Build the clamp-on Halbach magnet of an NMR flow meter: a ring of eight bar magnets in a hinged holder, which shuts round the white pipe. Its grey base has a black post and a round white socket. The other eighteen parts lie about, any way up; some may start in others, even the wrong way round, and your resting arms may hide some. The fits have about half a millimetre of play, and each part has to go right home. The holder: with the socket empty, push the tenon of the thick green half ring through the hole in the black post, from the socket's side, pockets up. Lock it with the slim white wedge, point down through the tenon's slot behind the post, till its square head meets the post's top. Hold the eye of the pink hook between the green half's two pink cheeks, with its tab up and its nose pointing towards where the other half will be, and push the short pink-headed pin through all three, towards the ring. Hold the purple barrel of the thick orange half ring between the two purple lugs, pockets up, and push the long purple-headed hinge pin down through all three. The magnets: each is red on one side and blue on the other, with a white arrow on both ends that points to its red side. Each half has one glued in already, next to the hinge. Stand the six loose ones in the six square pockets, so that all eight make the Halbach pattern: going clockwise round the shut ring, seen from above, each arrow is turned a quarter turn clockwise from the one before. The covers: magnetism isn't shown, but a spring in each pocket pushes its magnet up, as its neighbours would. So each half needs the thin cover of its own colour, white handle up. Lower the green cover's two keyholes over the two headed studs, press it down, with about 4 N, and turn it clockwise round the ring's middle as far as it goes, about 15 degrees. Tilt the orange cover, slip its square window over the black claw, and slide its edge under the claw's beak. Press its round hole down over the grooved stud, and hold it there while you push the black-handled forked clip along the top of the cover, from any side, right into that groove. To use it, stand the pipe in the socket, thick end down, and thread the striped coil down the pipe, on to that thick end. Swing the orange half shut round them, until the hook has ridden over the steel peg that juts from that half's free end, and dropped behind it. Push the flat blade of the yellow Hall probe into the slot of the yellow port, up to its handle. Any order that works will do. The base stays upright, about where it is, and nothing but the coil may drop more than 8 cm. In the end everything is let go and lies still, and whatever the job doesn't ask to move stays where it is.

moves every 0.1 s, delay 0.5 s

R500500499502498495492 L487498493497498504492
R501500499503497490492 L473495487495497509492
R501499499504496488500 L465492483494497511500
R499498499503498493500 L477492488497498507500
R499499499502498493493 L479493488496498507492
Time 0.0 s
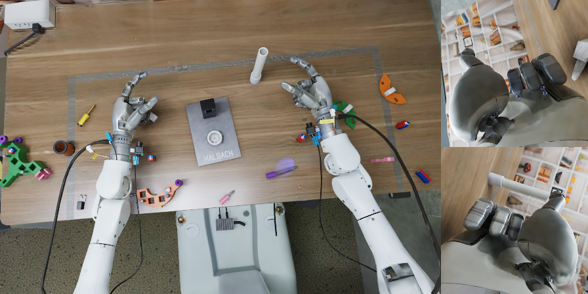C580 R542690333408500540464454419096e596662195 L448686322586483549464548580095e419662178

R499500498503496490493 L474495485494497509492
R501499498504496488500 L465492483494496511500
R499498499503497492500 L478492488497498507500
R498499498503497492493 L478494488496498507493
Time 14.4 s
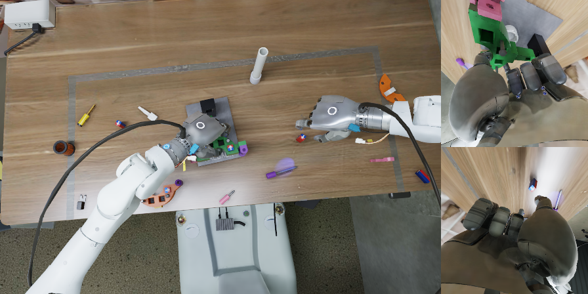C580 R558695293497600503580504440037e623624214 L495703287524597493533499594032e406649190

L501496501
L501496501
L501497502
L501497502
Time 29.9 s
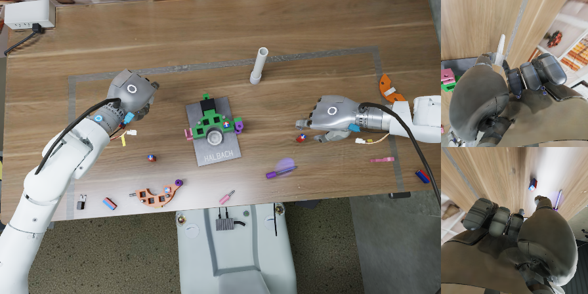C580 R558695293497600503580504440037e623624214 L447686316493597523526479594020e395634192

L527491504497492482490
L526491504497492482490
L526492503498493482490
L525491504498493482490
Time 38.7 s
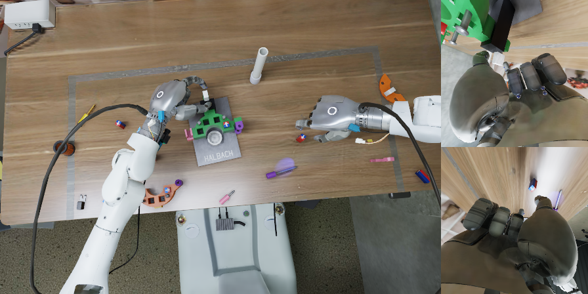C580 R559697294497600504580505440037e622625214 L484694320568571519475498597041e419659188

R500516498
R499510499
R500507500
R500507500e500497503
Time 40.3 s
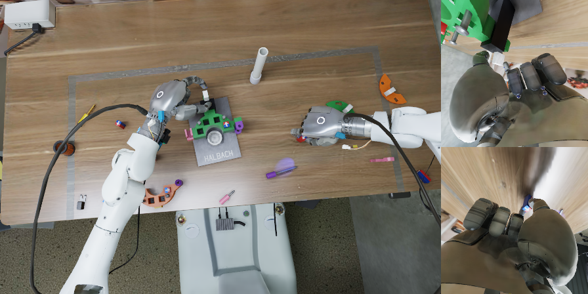C580 R559715293497600503581504442013e617630217 L484694320568571519475498597041e419659188

hold
R496486500 L489489497
R492473500500502501490 L477477494
R482469503500505501490 L469483494501503505500
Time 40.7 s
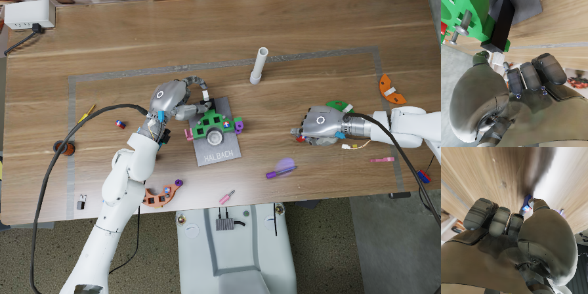C580 R559715293497600503581504442013e618630217 L484694320568571519475498597041e418658188

R475473503500507500490 L468494494501506509500
R470475500499506500490 L469502494501507510500
R481484499500503500490 L478501498501503506500
R481483500500504500490 L479503498500504507500
R477480501499507500490 L476506495500507509500
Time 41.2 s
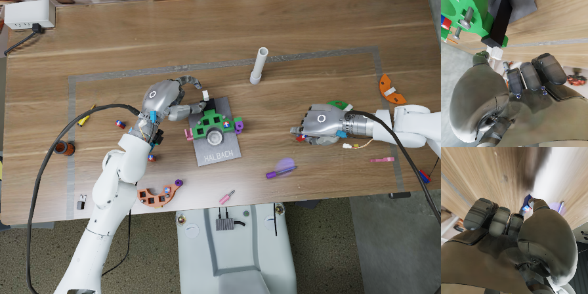C580 R556707293497600502578504438013e620628215 L477688318567572518477497597041e414656186

R469473501499507501490 L468507495501507511500
R479482500500504500490 L478505497500504507500
R481482501500505500490 L480506496500504507500
R477479501499507500490 L477507495501507509500
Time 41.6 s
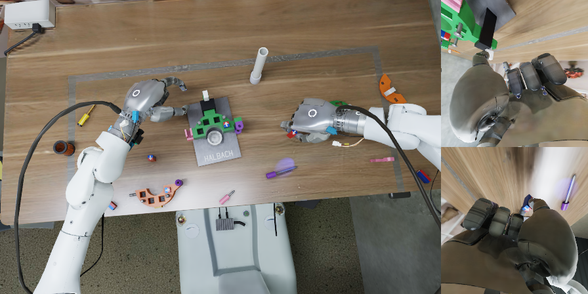C580 R548701293497600501573503432013e622627213 L469689316560579513486494599041e407651186

R469473501499507501490 L469508495501507511500
R478481500500504501490 L478505498500504507500
R478481501500505501490 L479505497500504507496
R475479503499508500490 L476507494500507509500
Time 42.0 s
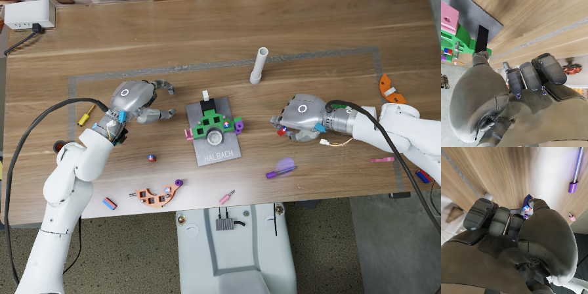C580 R538693294497600499566501425013e622627212 L459690314552585510495491599041e403646188

R467474502500508501490 L469507494500507511500
R478481501501504501490 L478504498500504507500
R477484503500505499490 L480504497500504507500
R472485506499509498490 L476507494500507509500
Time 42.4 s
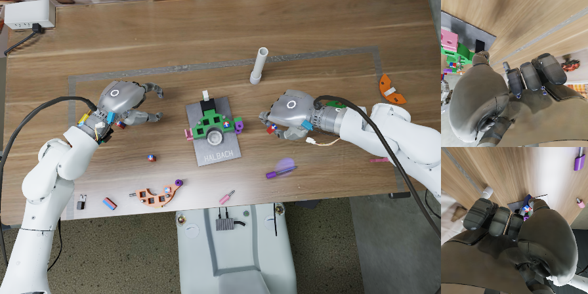C580 R530686295497600498559500419013e621628213 L450692312543590508504490599041e400642190

R462481504500509499490 L469507494501507510500
R476488501500505499490 L478503498501504506500
R476498504500507497490 L478504497500504507500
R472507509500511494490 L474506495500507510500
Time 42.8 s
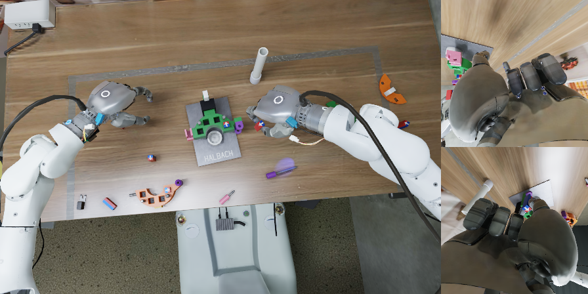C580 R521679296497600497551499414013e617631217 L441694310532594505514490599040e398638192

R463508505500510495490 L469505495501507510500
R470514506500509495490 L470504496501507510500
R477518508500508494490 L473505496501506509500
R482518506499506495490 L477503497501505507500
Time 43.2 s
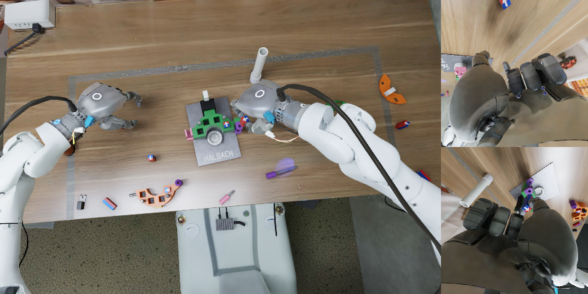C580 R510675299500600498539498408013e607636223 L432696308522598504524491597040e396634195

R485514505500505496490 L481502497500504506500
R492509505500504497490 L487501498500502504500
R495509502500502498490e493494507 L494500500
R498509502e498494506 L498501500
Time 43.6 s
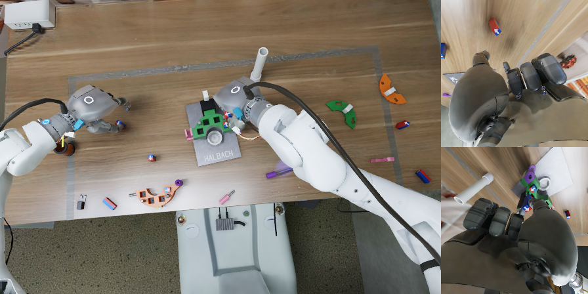C580 R498680302507600498526496404013e594640230 L421699306508600504535493593040e396629199

R499509502
R499508501500501499490
R498507502
R497507501
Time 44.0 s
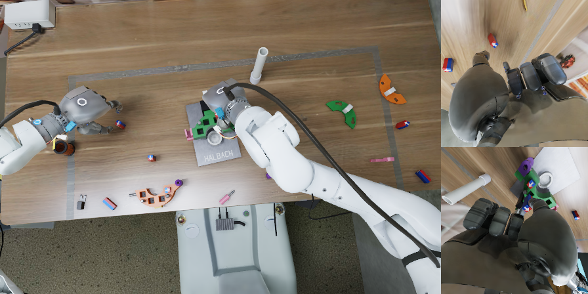C580 R493685304511599497521495402013e586641233 L416699305502600505539494592040e395627200

R499507502
R499504501
Re500496504
Re500495504
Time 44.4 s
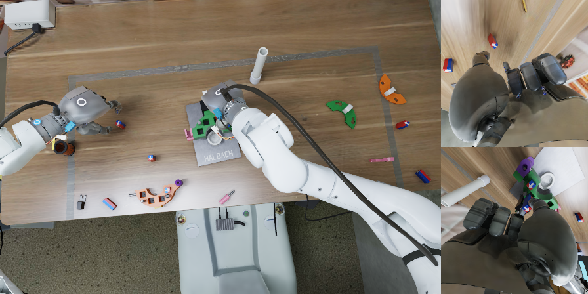C580 R493688304512599497520494402013e585640234 L416699305502600505539494592040e395627200

hold
R500498501
hold
hold
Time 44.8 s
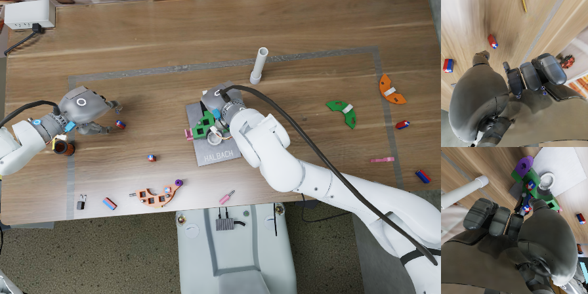C580 R492690304512599496520494402013e585640234 L415699305502600505539495592040e395627200

hold
R500502501498501499490
R500504502496502499490
R500504501497502500490
R501504501
R500503500
R500503499
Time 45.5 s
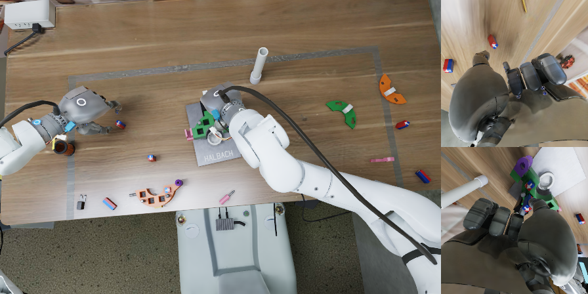C580 R492690304512599497520494402013e585639235 L415699305502600505539495592040e395627200

R498502498e501496503
R497501498e500495504
R498500499
R498500500
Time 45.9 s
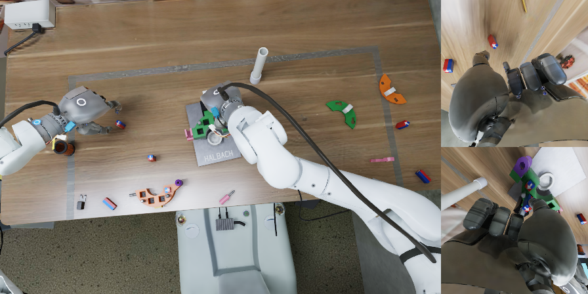C580 R492691305512599494518491402013e584639235 L415699305502600505539495592040e395627200

hold
R500501501
R501501502
R501501502
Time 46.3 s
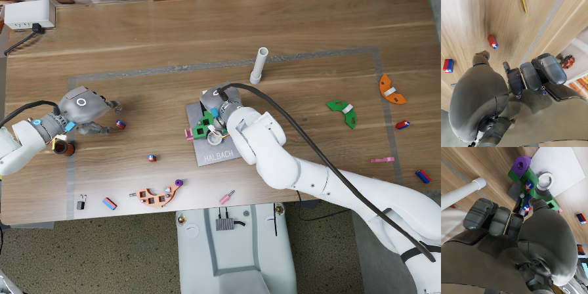C580 R492692305512599494518491402013e584638236 L415699305502600505539495592040e395627200

hold
R500500502
R500500500
R501501499
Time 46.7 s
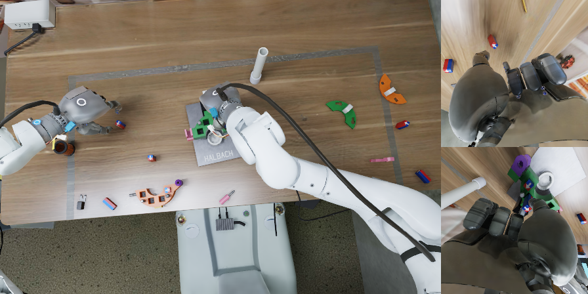C580 R491692305512599494518491402013e583638236 L415699305502600505539495592040e395627200

hold
R501502499e502496502
Re502496502
hold
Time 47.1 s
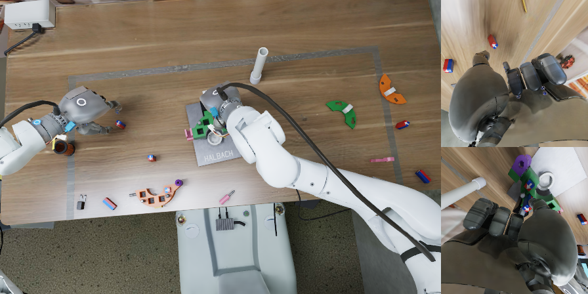C580 R492692305512599493518491402013e583638236 L415699305502600505539495592040e395627200

hold
hold
R501500499501500502490
R502500499503500505490
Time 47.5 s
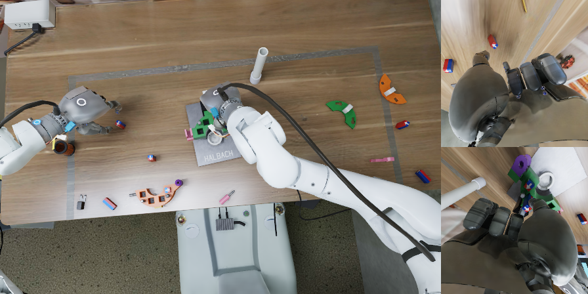C580 R492692305512599494518491402013e584637236 L415699305502600505539495592040e395627200

R502501499504500507490
R503502498504500507490
R502502498504500506490
R502502498503500506490
R501504499502500504490
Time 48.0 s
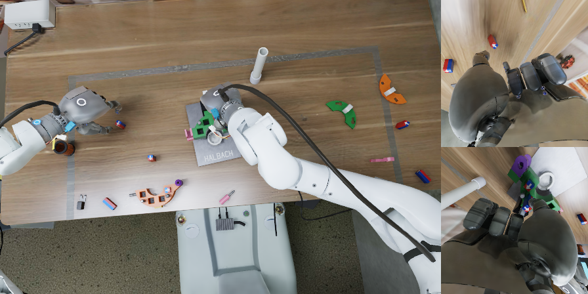C580 R492692305509599496519494402013e586638235 L415699305502600505539495592040e395627200

R501506501
R500507501
R500506501
R500506501
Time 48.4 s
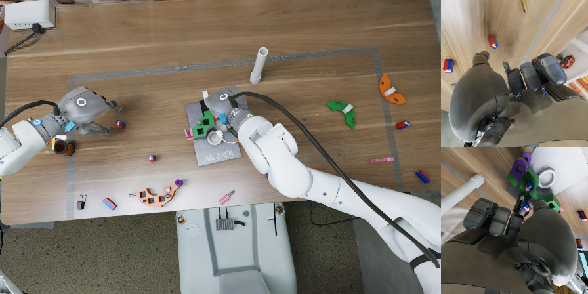C580 R493693304501600501519501402013e590641231 L415699305502600505539495592040e395627200

R500506501
R500504501
hold
hold
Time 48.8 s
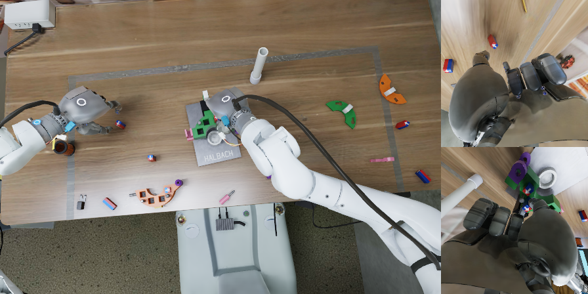C580 R493695304499600502519502402013e592643229 L415699305502600505539495592040e395627200

hold
hold
hold
hold
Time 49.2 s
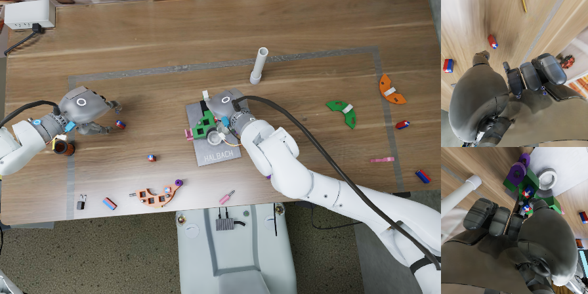C580 R493697304499600502519502402013e591643228 L415699305502600505539495592040e395627200

R500499500500500500515
R500499500500500500515
R500499500500500500511
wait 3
L499513500500502501500
L499522501
